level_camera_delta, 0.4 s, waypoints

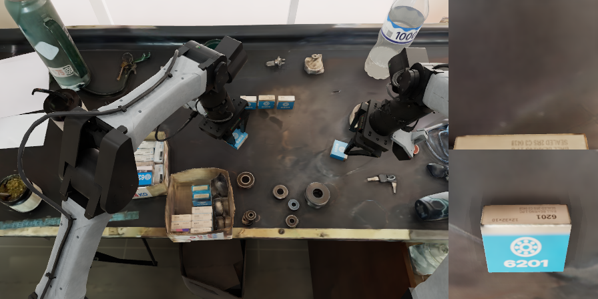R 277 641 383, -32 94 13, -37 0 -93, 64. L 7 642 397, 30 95 -6, 61 -15 78, 35. Camera 708, -3 87 49, 100 3 0

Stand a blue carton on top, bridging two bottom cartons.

R500500500500500500501 L503492501536525510495
